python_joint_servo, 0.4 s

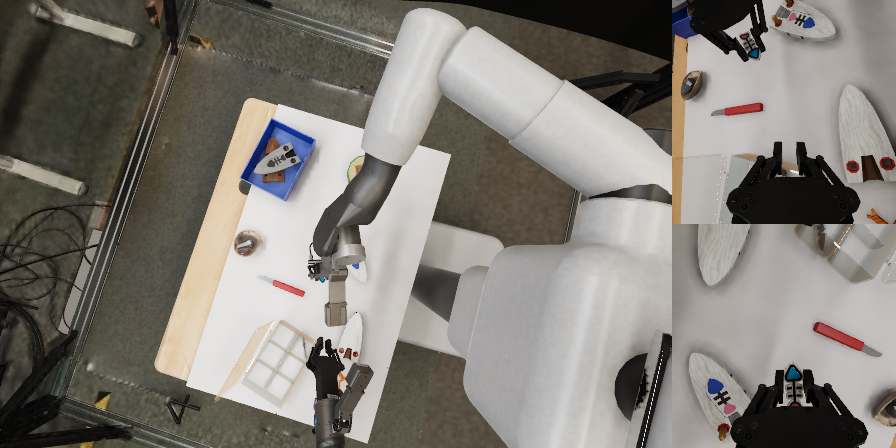R joints 85 23 -121 -101 43 33 15, 343 26 95, 12 38 -92, 93 29 24, 21. L joints -78 79 127 -112 -9 -11 -13, 300 177 108, 27 -65 -71, -88 14 -46, 16. Camera 325 -62 927, 2 -6 -100, -97 -25 -1
right.servo_j([1.483, 0.410, -2.103, -1.765, 0.743, 0.573, 0.269])
right.gripper.move(0.021)
left.servo_j([-1.359, 1.374, 2.210, -1.963, -0.151, -0.189, -0.234])
left.gripper.move(0.016)

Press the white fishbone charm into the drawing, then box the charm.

right.servo_j([1.498, 0.627, -2.210, -1.991, 0.486, 0.388, 0.064])
right.gripper.move(0.000)
left.servo_j([-1.347, 1.335, 2.206, -1.912, -0.034, -0.372, -0.150])
left.gripper.move(0.015)
